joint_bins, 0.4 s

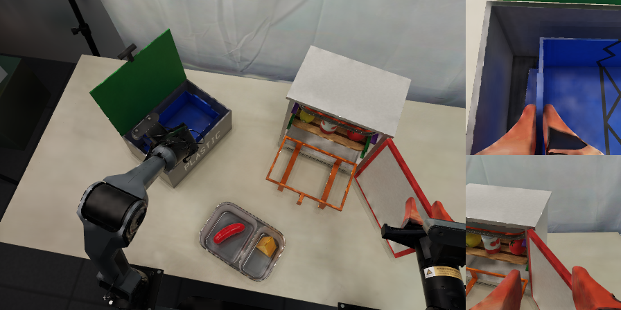R joints 8 32 -43 -3 34 2, 220 -293 356, 95 -2 -30, -2 -100 3, 40. L joints -17 105 -64 44 53 -103, 374 324 104, 30 51 -80, 87 -49 1, 5. Camera -19 33 970, 42 7 -90, 17 -99 0

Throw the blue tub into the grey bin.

128 128 128 128 128 128 104 127 128 129 129 128 128 67
